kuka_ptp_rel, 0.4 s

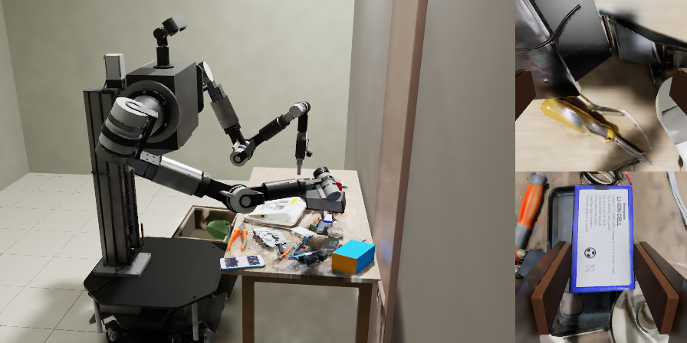R joints 152 -106 -116 -28 44 69 -57, 605 63 61, 13 56 -82, 98 -21 1, 34. L joints -114 -87 104 -107 -13 131 -20, 477 464 112, -4 -2 -100, 0 -100 2, 74. Camera 529 -1771 913, -10 93 -34, 99 11 0

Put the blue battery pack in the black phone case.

R: PTP_REL {A1 -2.08, A2 -0.09, A3 -0.64, A4 -0.54, A5 -0.31, A6 -1.46, A7 -0.23}
R: GRIP(29.0)
